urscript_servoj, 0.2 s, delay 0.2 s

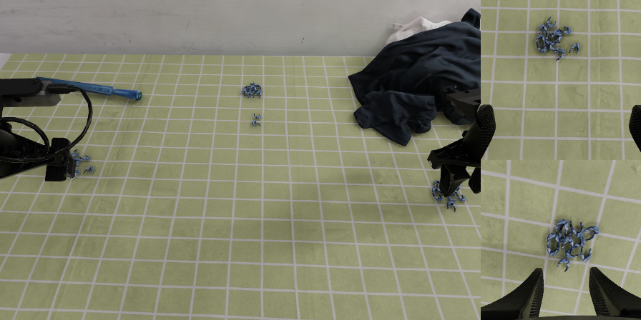R joints -2 117 -88 0 64 -11, 400 -319 45, 0 0 -100, 14 -99 0, 41. L joints 7 90 -57 -11 31 13, 383 309 116, 51 -1 -86, -3 -100 -1, 99. Camera 11 18 525, 68 0 -73, 0 -100 -1
servoj([-0.0400, 2.0350, -1.5317, -0.0060, 1.1153, -0.1935]) # right
rq_move(150) # right
servoj([0.1176, 1.5672, -0.9879, -0.1961, 0.5388, 0.2353]) # left
rq_move(2) # left

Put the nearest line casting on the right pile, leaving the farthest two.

servoj([-0.0886, 1.6492, -1.1175, 0.0952, 0.8167, -0.2970]) # right
rq_move(43) # right
rq_move(0) # left
